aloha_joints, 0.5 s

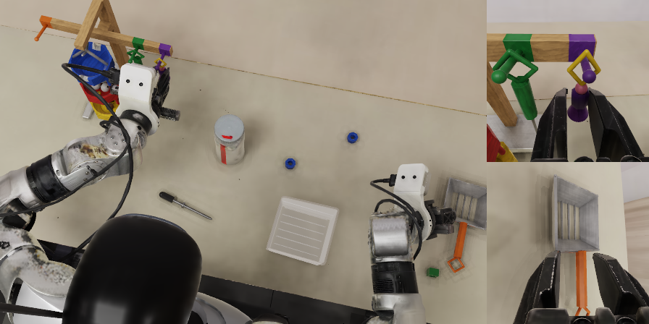R joints -32 -61 16 1 50 72 -35, 305 -377 53, 47 -64 -61, -5 -71 70, 26. L joints -50 56 -38 -19 -82 20 54, 399 122 163, 95 -3 -30, -3 -100 0, 13. Camera -22 -115 992, 34 8 -94, 24 -97 0
[-0.864, 0.979, -0.660, -0.325, -1.431, 0.355, 0.939, 0.15, -0.553, -1.060, 0.277, 0.012, 0.867, 1.260, -0.618, 0.32]

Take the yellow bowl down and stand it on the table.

[-0.864, 0.973, -0.662, -0.324, -1.431, 0.354, 0.943, 0.37, -0.553, -1.060, 0.277, 0.012, 0.867, 1.260, -0.618, 0.31]
